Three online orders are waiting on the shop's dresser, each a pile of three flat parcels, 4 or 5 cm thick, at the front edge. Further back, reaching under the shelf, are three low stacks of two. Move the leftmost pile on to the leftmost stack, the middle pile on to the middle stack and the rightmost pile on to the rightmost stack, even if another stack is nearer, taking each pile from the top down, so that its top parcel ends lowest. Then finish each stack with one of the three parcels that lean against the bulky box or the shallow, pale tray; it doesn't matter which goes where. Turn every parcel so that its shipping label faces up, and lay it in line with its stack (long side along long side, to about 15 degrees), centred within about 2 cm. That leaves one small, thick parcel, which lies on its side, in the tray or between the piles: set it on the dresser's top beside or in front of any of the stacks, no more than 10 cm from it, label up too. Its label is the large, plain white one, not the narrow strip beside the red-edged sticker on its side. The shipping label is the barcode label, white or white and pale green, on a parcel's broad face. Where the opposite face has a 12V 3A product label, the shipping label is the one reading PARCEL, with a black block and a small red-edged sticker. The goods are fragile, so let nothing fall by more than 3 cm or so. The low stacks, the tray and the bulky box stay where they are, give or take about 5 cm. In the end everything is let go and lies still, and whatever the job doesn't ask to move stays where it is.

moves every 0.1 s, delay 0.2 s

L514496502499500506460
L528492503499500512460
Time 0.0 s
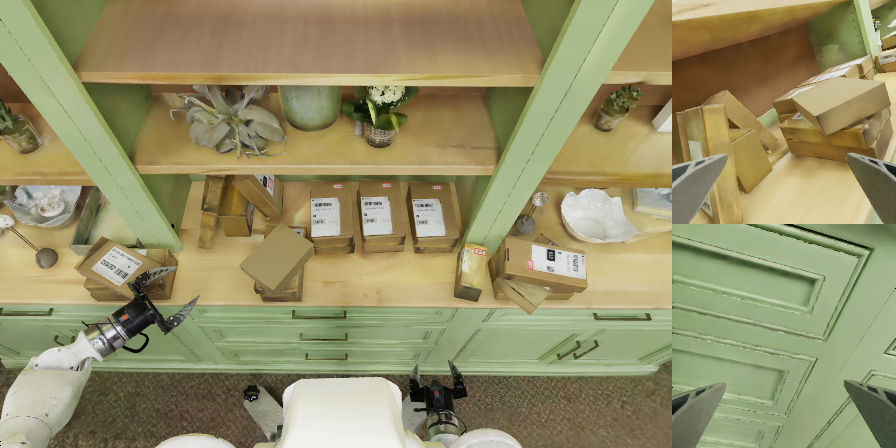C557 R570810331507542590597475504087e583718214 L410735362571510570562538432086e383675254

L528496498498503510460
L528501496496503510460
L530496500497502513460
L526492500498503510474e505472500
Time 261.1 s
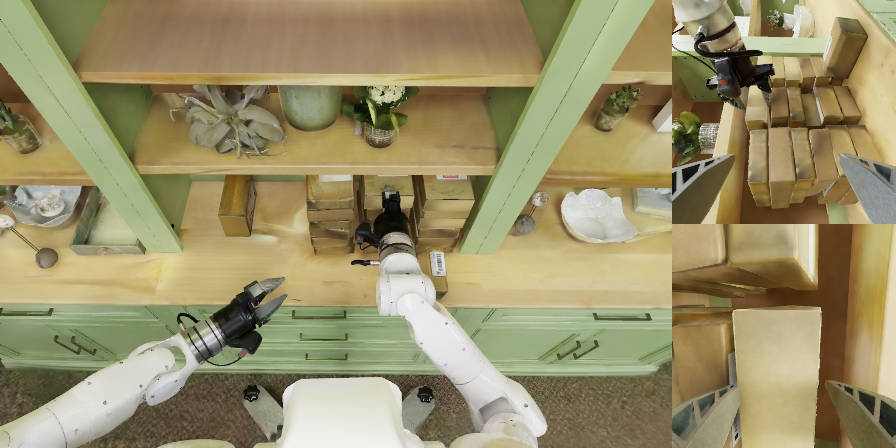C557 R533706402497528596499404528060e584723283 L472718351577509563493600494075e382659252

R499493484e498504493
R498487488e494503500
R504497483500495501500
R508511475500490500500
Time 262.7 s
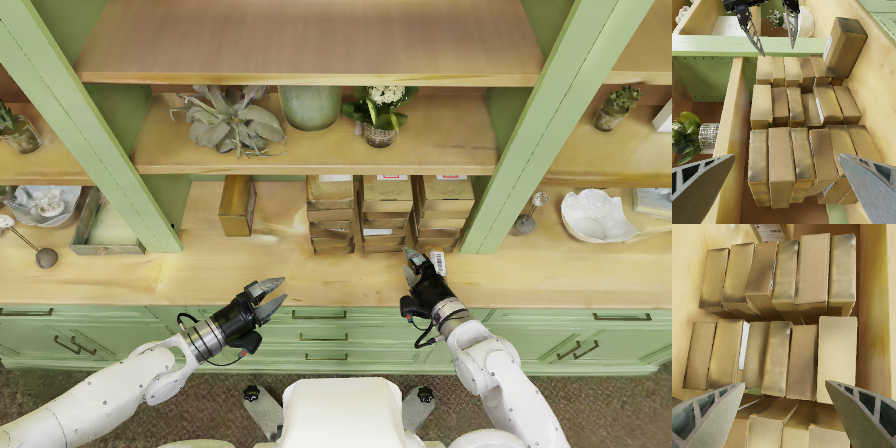C557 R543720369459526587489404524061e606709232 L472718351577509563493600494075e382659252

R506512488499496500500
R505509491499496500500
R505509492
R504506494500498500500
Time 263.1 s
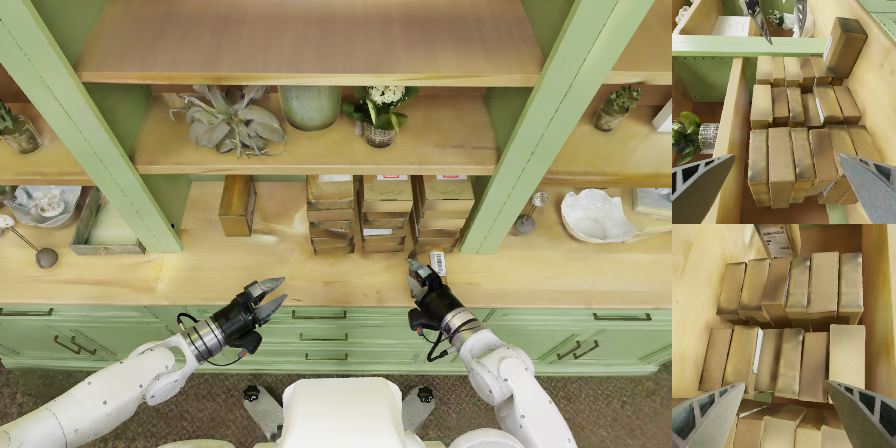C557 R545724364454528584487404524061e607706226 L472718351577509563493600494075e382659252

R503506494e503492496
R504506495499498500500e504492497
R502506494
R503505496500498500500
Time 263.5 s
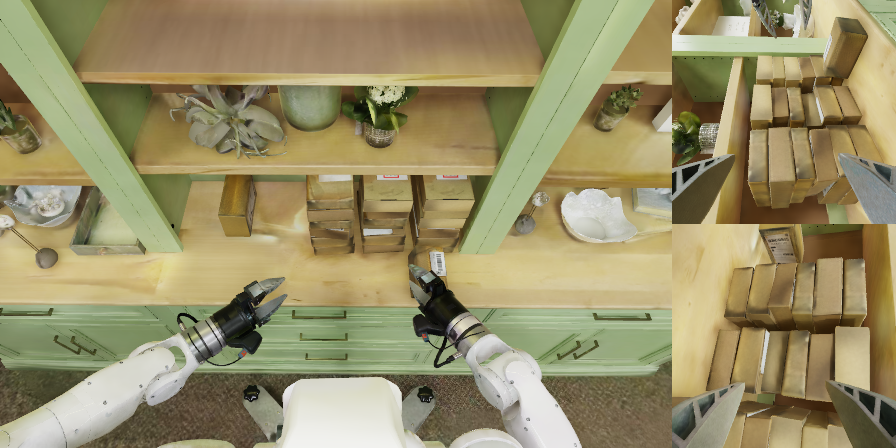C557 R546726362451527583486404524061e607704224 L472718351577509563493600494075e382659252

R501503497
R502503499
hold
hold
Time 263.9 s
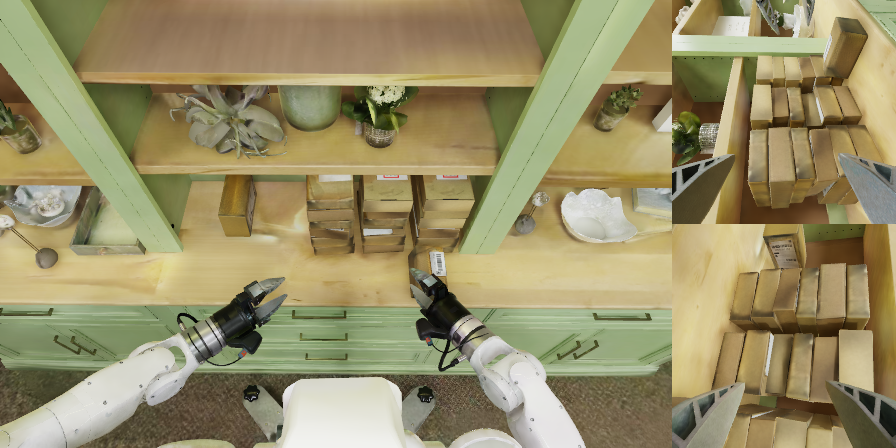C557 R547727361450527582485404523061e607702223 L472718351577509563493600494075e382659252

hold
hold
hold
hold
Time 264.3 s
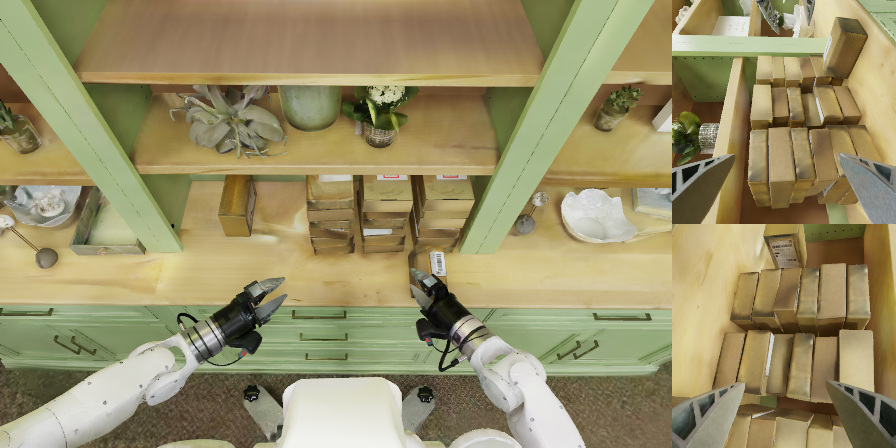C557 R547727361450527582485404523061e607702223 L472718351577509563493600494075e382659252

hold
hold
hold
hold
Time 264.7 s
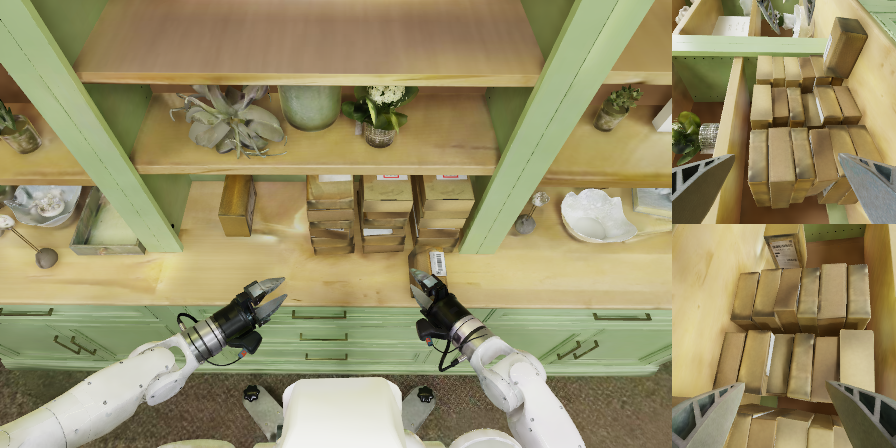C557 R547727361450527582485404523061e607702223 L472718351577509563493600494075e382659252

hold
hold
hold
hold
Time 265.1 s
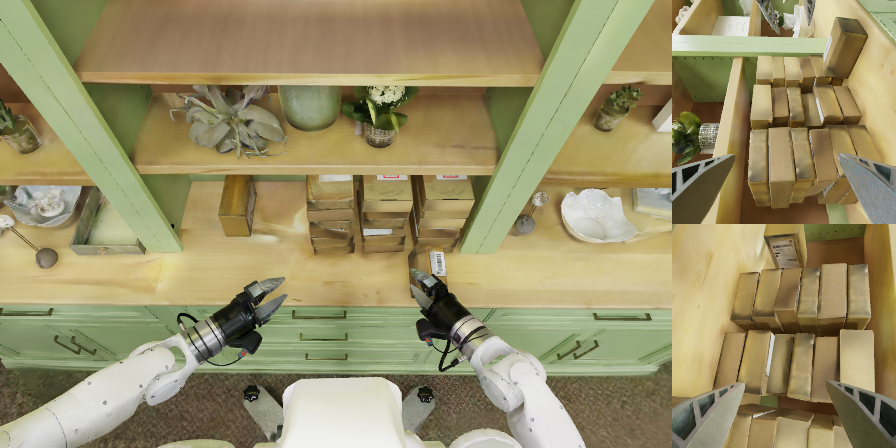C557 R547727361450527582485404523061e607702223 L472718351577509563493600494075e382659252

done
